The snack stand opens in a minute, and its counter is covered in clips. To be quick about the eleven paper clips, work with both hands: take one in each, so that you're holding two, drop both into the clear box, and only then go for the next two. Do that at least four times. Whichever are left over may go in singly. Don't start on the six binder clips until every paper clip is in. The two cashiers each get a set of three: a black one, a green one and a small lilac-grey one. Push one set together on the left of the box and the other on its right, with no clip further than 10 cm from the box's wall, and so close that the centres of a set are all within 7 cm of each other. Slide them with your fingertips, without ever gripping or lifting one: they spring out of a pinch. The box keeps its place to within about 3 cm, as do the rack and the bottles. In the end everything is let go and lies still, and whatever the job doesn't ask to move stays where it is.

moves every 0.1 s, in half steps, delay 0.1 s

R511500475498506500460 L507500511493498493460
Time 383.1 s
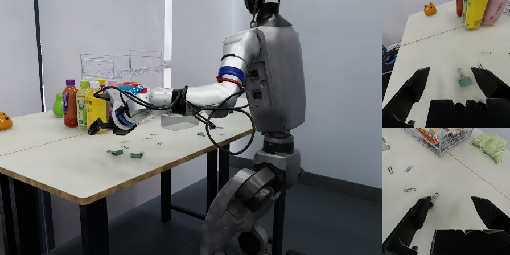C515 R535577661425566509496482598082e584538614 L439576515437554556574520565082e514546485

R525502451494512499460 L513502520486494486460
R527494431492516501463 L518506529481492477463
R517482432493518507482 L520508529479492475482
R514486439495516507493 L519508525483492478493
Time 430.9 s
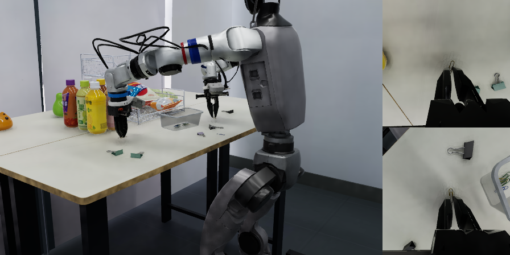C515 R520585610509594467402502478007e556525619 L448585544506600505576499435008e484525522

R499480490 L512476520
R499496492 L503492510
R499498496 L497490508
R499498496 L495490507
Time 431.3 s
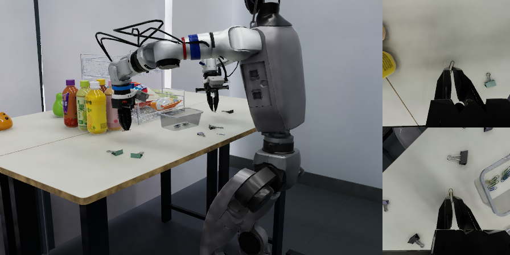C515 R520581609509594466402502478007e557522620 L450582546507600504575497434008e483521519

R499498496 L495490507
L495492505
L497494506
L499496504
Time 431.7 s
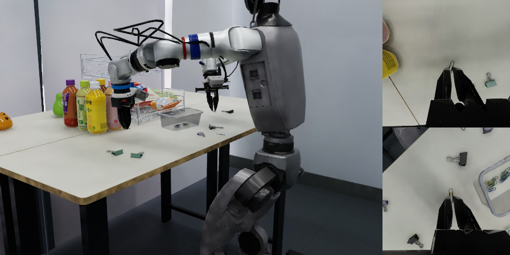C515 R520580608509594466403501477007e557522620 L450581546507600505575498434008e483521519

hold
hold
hold
hold
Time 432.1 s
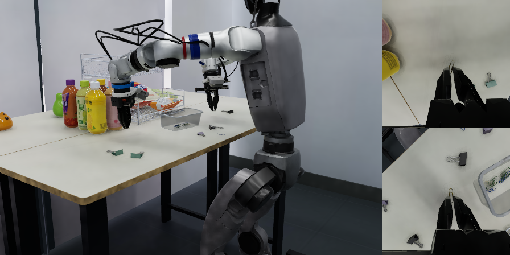C515 R519580608509594466403501477007e557522620 L450581547506600506575499434008e483521519

R491488495496512499494 L519494523507498495494
R481472491492524499494 L538486545514496488494
R483476494492520499494 L537490541514496488494
R477472491492522501494 L541482544516496486494
R471470488490526501494 L544474550518494484494
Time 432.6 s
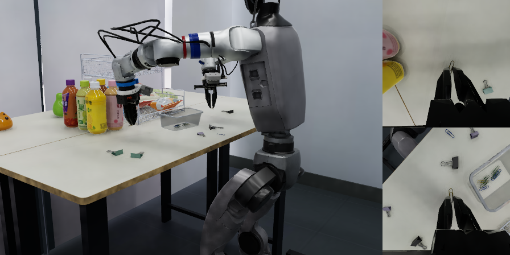C515 R517577607506592461401502488007e557521620 L455579552511599511576499435008e483519518

R471468488490528501494 L545472552518494484494
R469470488490530501494 L547470557520494485494
R466470485490532501494e490478501 L549466557520494485494
R465474487492528501494e490478499 L545468552520494485494
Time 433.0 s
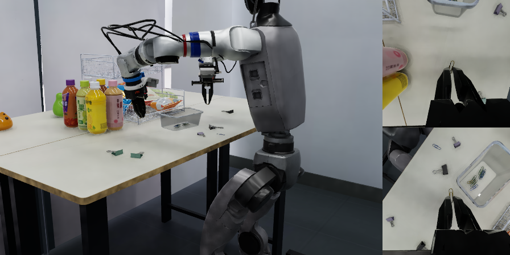C515 R513572605499589455400501504007e557519620 L462574560519596521578498438008e483518517

R468480486490530501494 L547468555520494485494
R466486483490532501494 L551466559522494483494
R466484481490528503494 L547468557520496485494
R460488481491528505494 L549470559522496485494
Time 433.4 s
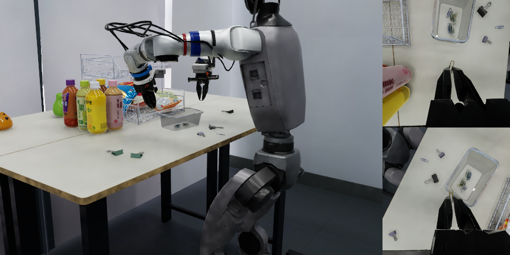C515 R507569602491586451403502523007e555517620 L470569569526591533580498441008e483517517

R456492480489530505494 L554474564524496485494
R458496482491528505494 L553476559522496485494
R462508485491530505494 L555496558520496483494
R463520487491532507494 L557510560522494483494
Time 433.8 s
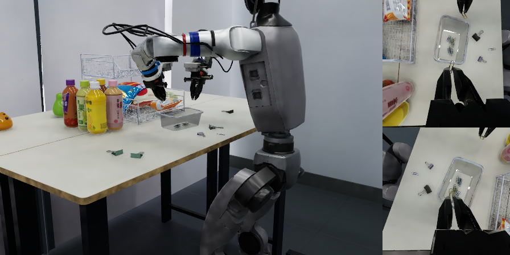C515 R500569598480583448408502539007e553518619 L477565579531584544582499443008e483517518

R471522488491528505494 L549514553520494485494
R477520493493524505494 L535522541518496488494
R484520496495522505494 L524532529517496490494
R488520496495518505494 L519534523515498490494e508546501
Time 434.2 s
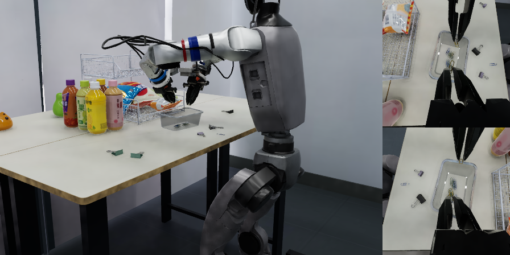C515 R496573597470580448416503554007e553521619 L484569586536577553584498446007e483522520

R488516496495514505494 L514526518515498492494
R488512498497512506494 L508518517513500496494
R490508497497510506494 L506512515510500497494
R494504499499506504494 L507506511508500497494
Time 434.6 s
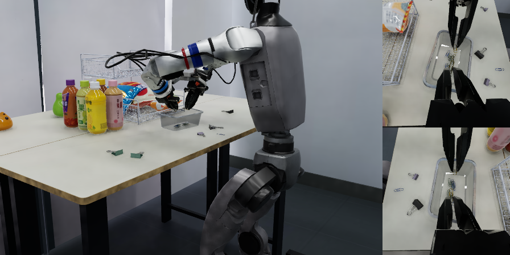C515 R495577596463578449421503561007e554524618 L486575588539571558585498447007e484529520

R494502497499504504514 L507508507506500497514
R496504499500506502514 L507510507506500497514
R496506499498506502510 L505514507506498497510
R496506499497506504500 L507514507508500497500
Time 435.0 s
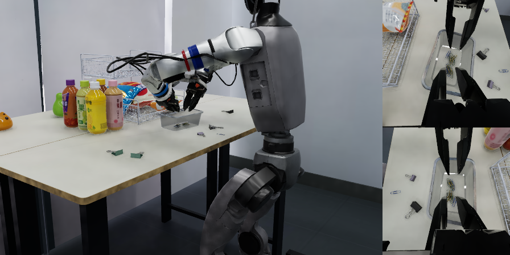C515 R495578596461577450423502564019e555525618 L486577589539570561585498448019e485531520

R494506499499506504500 L507512507506500497500
R494502499 L507504505506500497500
R496498499 L505500505
R498498498 L508498503
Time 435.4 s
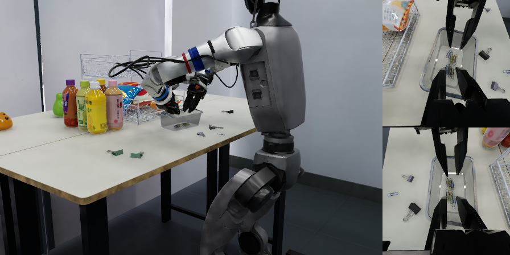C515 R494579596458577451425502567019e555526618 L486579589539568562586499448019e486532520

R498498498 L505498505
L506498503
L506498503
L506500503
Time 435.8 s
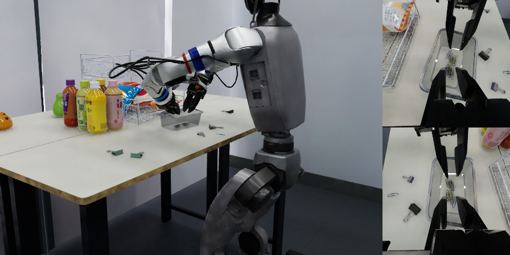C515 R494579596458576451425502566019e555526618 L487579589539567563586499448019e486533520

hold
hold
hold
hold
R502490498502488498512 L497492492498498502481
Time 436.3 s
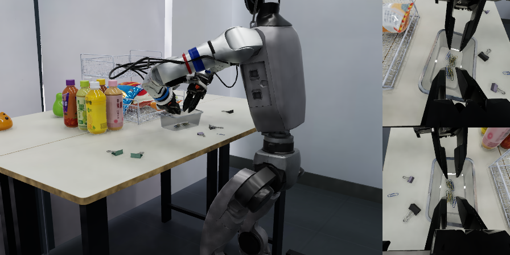C515 R494579596458576451425502566019e555526618 L487578590539567563585499448019e486533520

R505480495503478496512 L494482485498496502481
R507468491506468497507 L491472475496496501493
R514468486507462495500 L490466472496494501500
R521472481509458495500 L488464468496494501500
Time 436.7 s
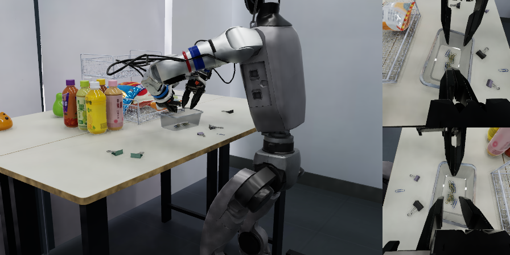C515 R495574594466577447417502556031e553523618 L486576586537568563586499450000e485530517

R525478477509458495500 L488466466496494501500
R530486472511456495500 L487470464496494501500
R532492468511456495500 L487472464496494501500
R532498468510456497500 L487476462496494501500
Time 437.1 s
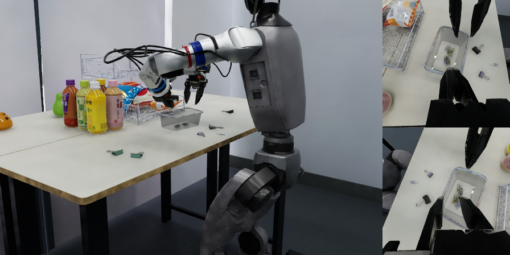C515 R499570590482581444406502533031e551520618 L483571580533571562588499453000e485526510

R532504468508456497500 L487480460496494501500
R532508468510456499500 L485484458496494501500
R532510468510456499500 L486488456496492501500
R532512470510456499500 L484492455494492501500
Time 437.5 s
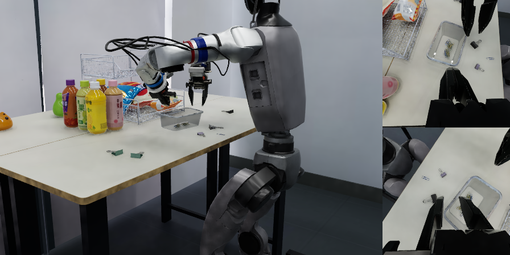C515 R505571585497584446400501508031e549519618 L480568572529574561590500457000e486522504

R530514470510456499500 L486494456496494499500
R530516472510456501500 L484498455496494499500
R530518472512456502500 L484500453496492501500
R530520474512456502500 L484502455496492501500
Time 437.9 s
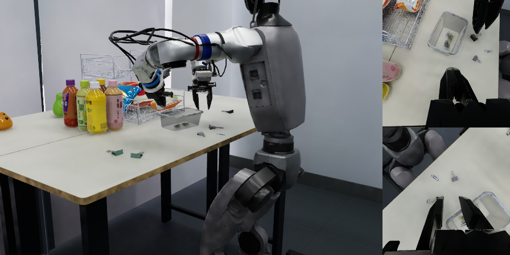C515 R510573579510587451402501482031e547519616 L477568564526576560592499461000e488519499

R530520474512456502500 L484504455496492501500
R531522476510456503500 L482506455496492501500
R531522476510456503500 L480508453494492501500
R529524476510456503500 L480510453494492499500
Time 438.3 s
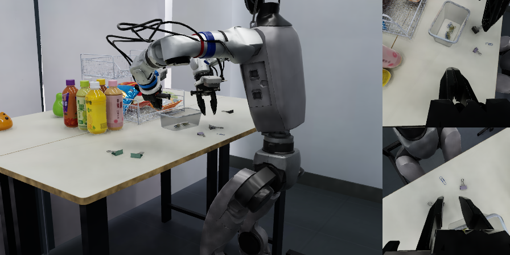C515 R515577574520590460410501457031e544520614 L475568557523578558593500464000e490517495

R527524475509458505500 L480512451494492501500
R520518487508470503500 L485512464494494501500
R517516490506474503500 L488512466494494501500
R515516490506476503500 L488514468494494499500
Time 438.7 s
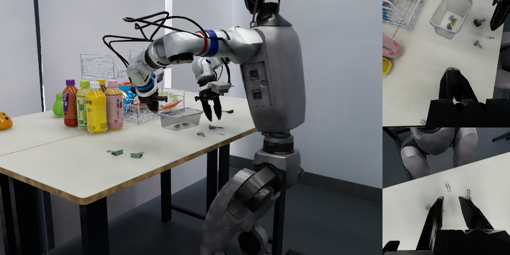C515 R519580570525592469421501439031e541522612 L473569551520579558594500467000e492515493

R516516488506476503500 L488514466494494499500
R513514492504480503500 L488510470494494499500
R511512493504484503500 L490510472494494501500
R511512493504484501500 L490510472494494499500
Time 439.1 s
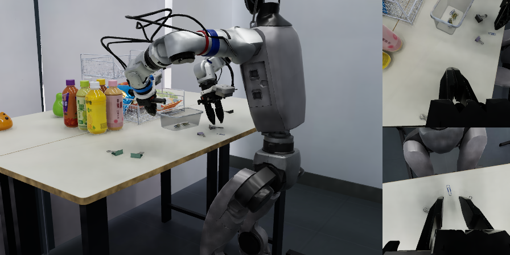C515 R521582568526593474429500430031e539523610 L471571548519580557595499469000e492515492

R513512492504484501500 L490512472494494499500
R513512494504484501500 L490512472494494501500
R511510495504486501500 L492510473494496501500
R508508497502490500500 L493508479
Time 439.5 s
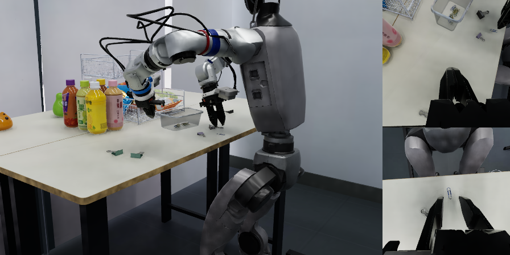C515 R523584567527593477435501424031e538523609 L471572545519581556595499470000e493515491

R506504501502494500500 L494506483
R504502501 L496506485
R504502503 L498506486
R504502503 L496506485
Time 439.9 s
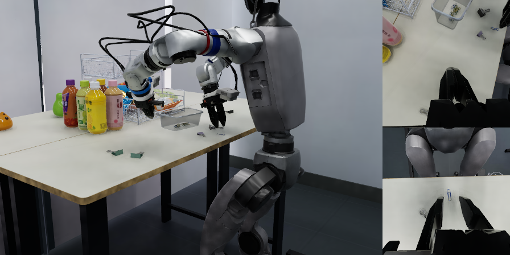C515 R523584566527594478438500422031e538523609 L470572545518581556595500470000e493515491

L496506485
L497504490
L499502494
hold
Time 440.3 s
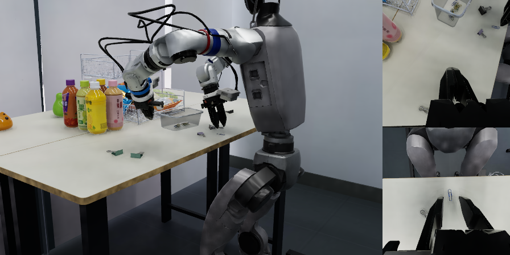C515 R524585567528594479438501422031e538524608 L470573543518582555596499471000e493514491

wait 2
R500516500
R500530500
R500532502
R500526502
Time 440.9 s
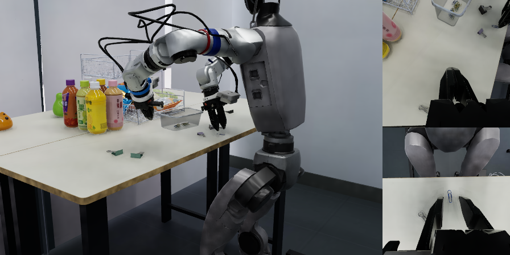C515 R524587566528594479438501421031e538525608 L470573543517582555596499471000e493514491

R500518502
R500514500
R502512502500502500491
R502512500500500498491
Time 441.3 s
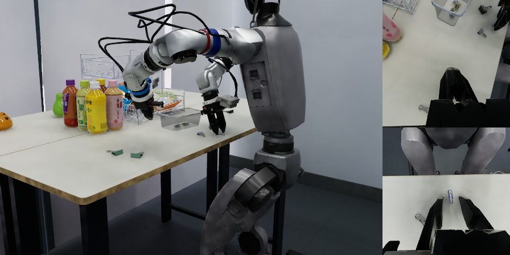C515 R523590567528594480438501421029e537526607 L470573543517582555596499471000e493514491

R502510500498502498473
R502508500498502500477
R501508496498504502490
R500500500500500500494
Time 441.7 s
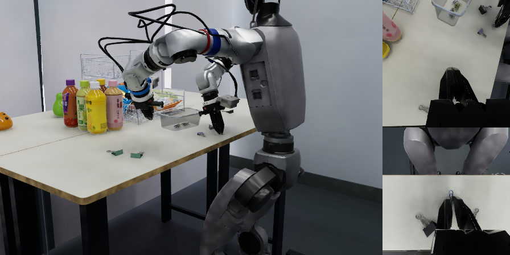C515 R524590567529594481440502420007e537527607 L470573543517582555596499471000e493514491

R500500500500500500494
R500500500500500500494
hold
R498484500498502500494
R498468502
R494448501496506499494
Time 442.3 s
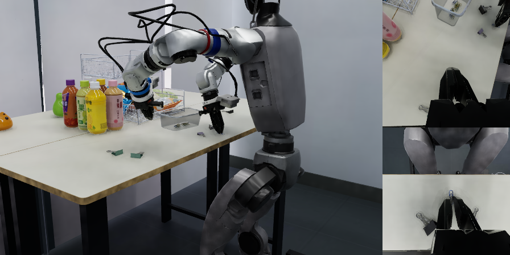C515 R524589567528594481440502420007e537526607 L470573543517582555596499471000e493514491

R490438501496506499494
R492456499496504499494
R497480496
R500494498
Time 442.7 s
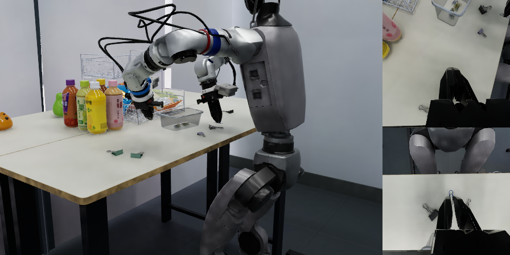C515 R522581568528594480438501421007e538521609 L470573543517582555596499471000e493514491

hold
hold
hold
hold
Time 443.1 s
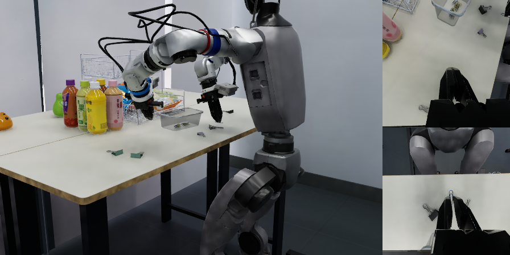C515 R522581568528594479438501421007e538521609 L470573543517582555596499471000e493514491

hold
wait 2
R491498507498512498494
R484494514498524498494
R475488521496538497494
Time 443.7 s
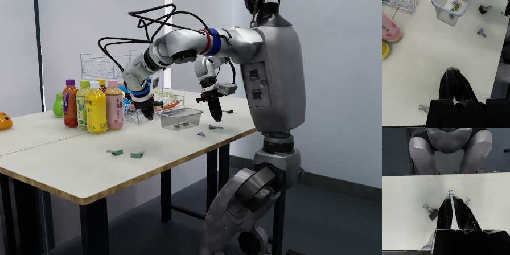C515 R521580568527593478435501424007e538521610 L470573543517582555596499471000e493514491

R471486522497542496494
R469484522495544495494
R469482522495544495494
R469482524494546497494
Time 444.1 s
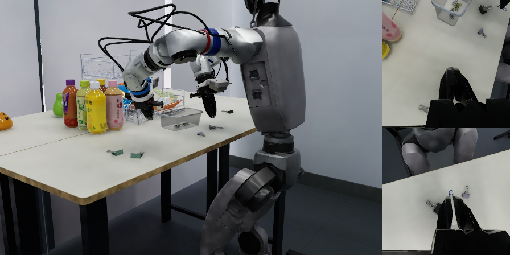C515 R517577572523592469419501441007e541520612 L470573543517582555596499471000e493514491

R469482522496546497494
R467482522494546497494
R467482524494544497494
R464482526494546499494
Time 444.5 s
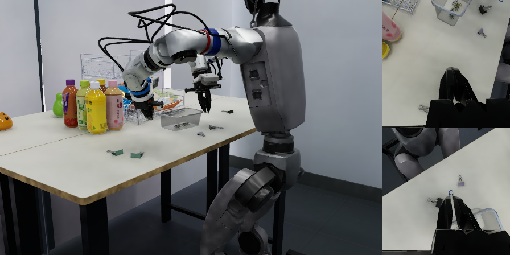C515 R512574576516591461406502465007e543518614 L470573543517582555596499471000e493514491

R466484526494546499494
R466484526494546499494
R464486526494546499494
R464488528496546501494
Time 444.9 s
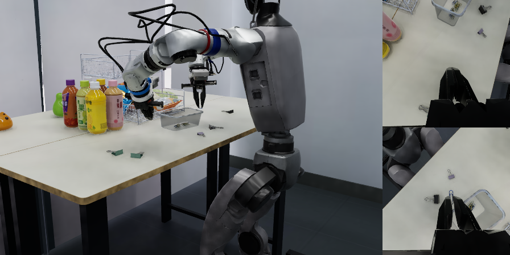C515 R506571580506589455400502491007e545518615 L470573543517582555596499471000e493514491

R464490529496546501494
R464496531496546501494
R462500531494546501494
R464506531494546501494
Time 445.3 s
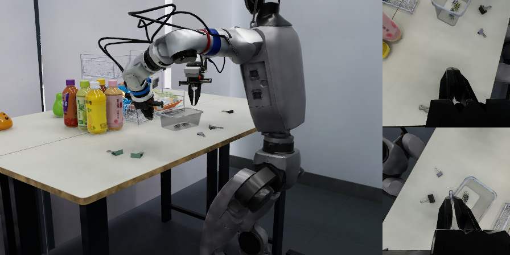C515 R500570585493588453402502517007e546518616 L470573543517582555596499471000e493514491

R464510529496546501494
R468518526496544503494
R473520521497540504494
R480516515498530502494
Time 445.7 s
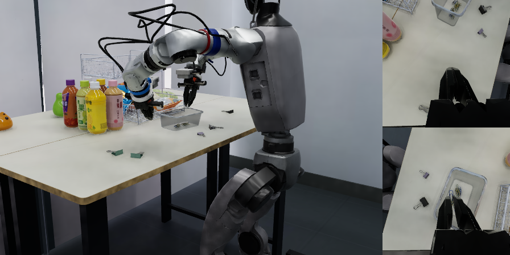C515 R495573589480586453410503543007e547520616 L470573543517582555596499471000e493514491

R482512512500526502494
R487512510498522502494
R489514509500520502494
R489514507500518502494
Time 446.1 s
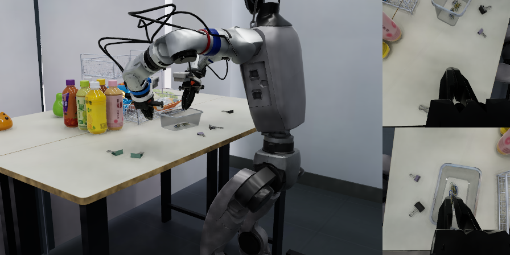C515 R493576591473585456417503556007e547523616 L470573543517582555596499471000e493514491

R489510507500516502494
R491510507500514502514
R491510507500516502514
R493508505500510502510
